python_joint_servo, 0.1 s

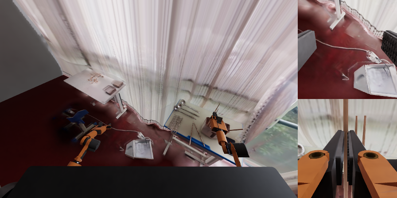R joints 93 -77 -82 -94 -20 27 35, 550 -518 234, 90 -35 -25, -37 -93 -2, 3. L joints -79 -89 103 -99 17 42 -21, 553 403 72, 75 2 -67, 2 -100 -1, 72. Torso joints 71. Base. Camera 56 1 894, 71 1 -70, 0 -100 -1
right.servo_j([1.617, -1.342, -1.437, -1.648, -0.350, 0.476, 0.606])
right.gripper.move(0.003)
left.servo_j([-1.387, -1.552, 1.793, -1.732, 0.297, 0.740, -0.366])
left.gripper.move(0.072)
torso.move(0.071)
base.move(0.000, 0.000, 0.000)

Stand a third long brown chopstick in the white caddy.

right.servo_j([1.608, -1.365, -1.425, -1.599, -0.389, 0.421, 0.625])
right.gripper.move(0.000)
